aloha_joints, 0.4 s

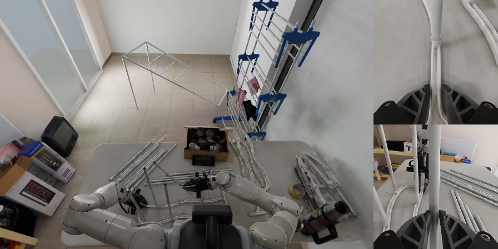R joints -45 -47 18 -103 38 9 35, 329 95 161, -3 92 -39, 100 6 6, 11. L joints 156 16 -102 -89 -33 -24 -38, 267 343 13, -2 -53 -85, -100 3 0, 14. Camera -107 80 1196, 68 1 -74, 3 -100 1
[2.728, 0.284, -1.777, -1.553, -0.581, -0.427, -0.656, 0.18, -0.786, -0.822, 0.306, -1.802, 0.658, 0.152, 0.606, 0.14]

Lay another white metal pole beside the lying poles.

[2.728, 0.284, -1.777, -1.553, -0.581, -0.427, -0.656, 0.00, -0.697, -0.823, 0.278, -1.843, 0.591, 0.348, 0.588, 0.00]
